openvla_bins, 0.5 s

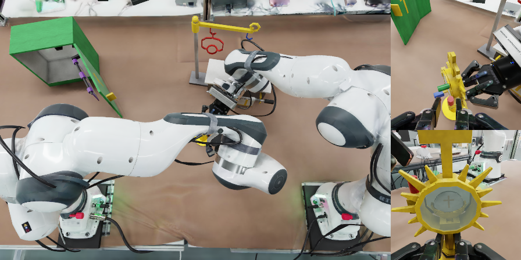R 38 -4 991, -58 80 14, -77 -60 23, 17. L 67 22 871, -39 -31 87, 81 -56 17, 22. Camera 1051, -2 -32 -95

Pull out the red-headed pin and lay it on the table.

128 128 128 128 128 128 0 128 128 128 128 128 128 66
